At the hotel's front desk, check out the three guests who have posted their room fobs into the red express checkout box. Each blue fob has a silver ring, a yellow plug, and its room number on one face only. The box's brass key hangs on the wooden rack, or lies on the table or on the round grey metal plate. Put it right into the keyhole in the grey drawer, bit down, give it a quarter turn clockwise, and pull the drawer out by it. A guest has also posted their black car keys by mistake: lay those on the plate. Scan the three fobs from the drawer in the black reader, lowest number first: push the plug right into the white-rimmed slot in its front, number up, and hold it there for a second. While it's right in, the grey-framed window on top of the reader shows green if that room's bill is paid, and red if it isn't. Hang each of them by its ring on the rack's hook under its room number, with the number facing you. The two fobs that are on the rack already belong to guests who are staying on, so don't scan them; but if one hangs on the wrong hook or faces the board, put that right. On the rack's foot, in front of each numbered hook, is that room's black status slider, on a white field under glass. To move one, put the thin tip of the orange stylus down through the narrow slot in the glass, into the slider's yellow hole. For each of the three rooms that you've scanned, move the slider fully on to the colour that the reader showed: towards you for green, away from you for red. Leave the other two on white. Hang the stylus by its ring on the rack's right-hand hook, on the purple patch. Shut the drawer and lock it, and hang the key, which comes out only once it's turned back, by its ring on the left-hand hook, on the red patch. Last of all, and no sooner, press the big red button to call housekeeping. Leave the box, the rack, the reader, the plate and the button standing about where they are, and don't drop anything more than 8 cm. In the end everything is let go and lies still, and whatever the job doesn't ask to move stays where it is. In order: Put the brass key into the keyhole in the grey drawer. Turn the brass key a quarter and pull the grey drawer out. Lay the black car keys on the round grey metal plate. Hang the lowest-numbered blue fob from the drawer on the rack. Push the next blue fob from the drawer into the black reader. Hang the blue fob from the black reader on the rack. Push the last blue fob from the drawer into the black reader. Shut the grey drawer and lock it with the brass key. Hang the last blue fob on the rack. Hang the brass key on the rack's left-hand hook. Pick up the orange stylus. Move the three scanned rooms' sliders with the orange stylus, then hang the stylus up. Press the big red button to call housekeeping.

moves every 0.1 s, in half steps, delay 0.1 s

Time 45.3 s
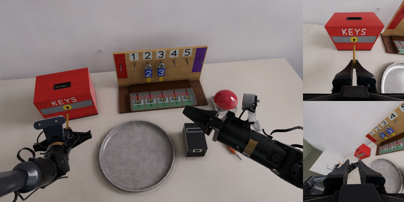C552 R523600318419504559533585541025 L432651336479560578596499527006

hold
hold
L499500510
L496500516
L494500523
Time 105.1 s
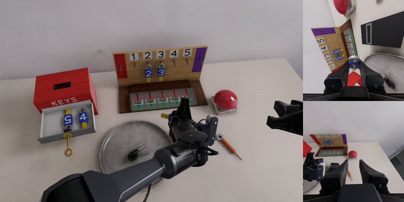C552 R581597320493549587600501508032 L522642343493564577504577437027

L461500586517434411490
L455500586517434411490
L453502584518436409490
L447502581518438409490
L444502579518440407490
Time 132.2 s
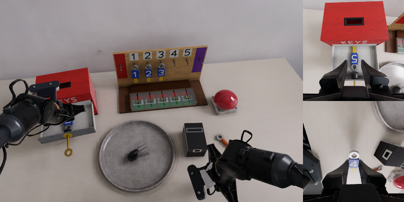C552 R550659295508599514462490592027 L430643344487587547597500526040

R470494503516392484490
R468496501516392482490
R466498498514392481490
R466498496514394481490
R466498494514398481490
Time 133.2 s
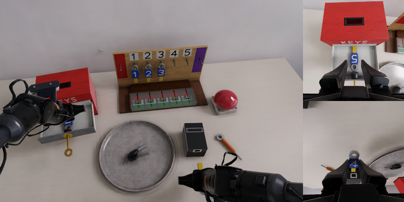C552 R541660296501595533400501500027 L430643344487587547597500526040

R499496526502494500490
R494494517
R493494511
R493494507
R493494505
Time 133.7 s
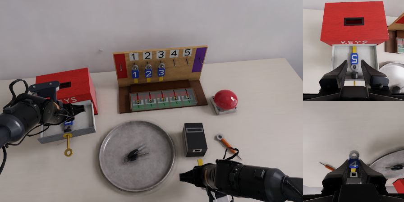C552 R542660299502595533400502498027 L430643344487587547597500526040

R491494505
R491494505
R493496505
R496498504
hold
hold
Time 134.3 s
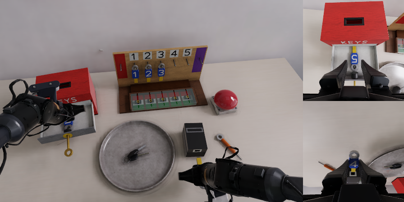C552 R541659299500594533400501497027 L430643344487587547597500526040

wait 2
R501500506 L500508504
R501500514 L499514506
R500500522 L498530516
R499500528 L497542526
R499500524 L495542530
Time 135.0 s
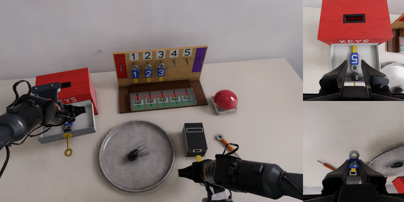C552 R541659303500594533400501498027 L429647345487588546597501526040

R500500520 L493538531
R501500510 L495522526
R500500504 L498510524
L498498520506500499500
L498492516506500499500
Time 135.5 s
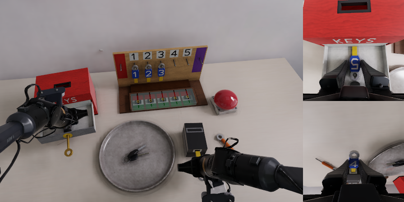C552 R541659305500594533400501497027 L428654348487588545597501526040

L499492514
L501494512
L501492512
L501492512
L501494510
L501496506
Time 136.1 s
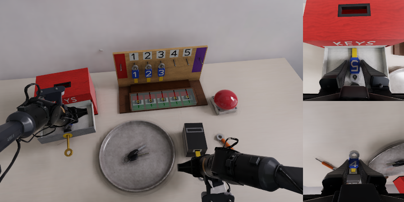C552 R541659305500594533400501497027 L428653349487588547597500526040

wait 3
R502500502
R502500502500500498490
R501500506
R501500508
R503500510
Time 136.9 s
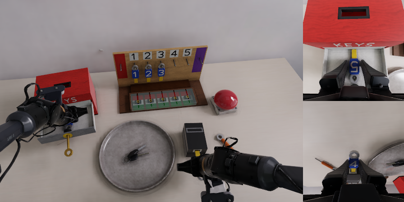C552 R541659306500594533400501497027 L428653350487587547597500526040

R505502513502500498490
R505502515
R502500518
R500498518
R500498520
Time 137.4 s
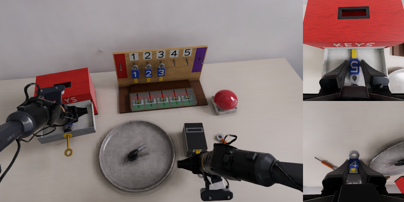C552 R541660308501594533400502498027 L428653350487587547597500526040

R500498520
R500498518
R500498518
R500498518
R499498514
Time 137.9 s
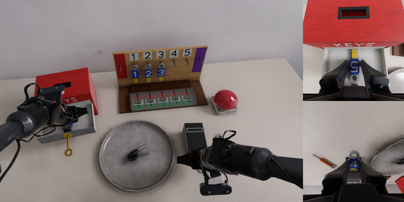C552 R541660311501594533400502497027 L428653350487587547597500526040

R499498512
R499498512
R499498510
R499498506
R500498504
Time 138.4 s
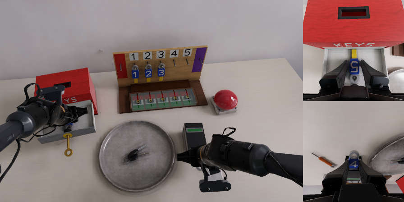C552 R541660313501594533400502497027 L428653350487587547597500526040

R500498504
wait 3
L500500500500500500460
L500500500500500500460
L500500500500500500474
L500500500500500500474
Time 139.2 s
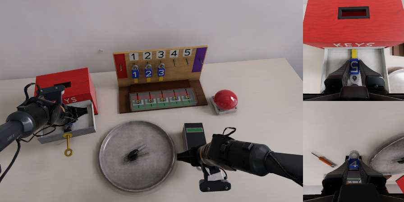C552 R541660313501594533400502497027 L428653350487587547597500526027

L500500500500500500474
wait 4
L500494498
L500488498
L501472492
L501456488
R498500498 L504440480
R498500496 L505434474
R498500484 L507434469
R497500474 L508436467
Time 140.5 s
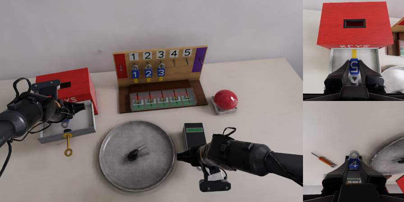C552 R541660313501594533400502498027 L428643347487587548596500527027

R498502458 L509450471
R502502446 L508464477
R502502440 L508480485
R502502438 L507490489
R500502442498500500490 L507494493
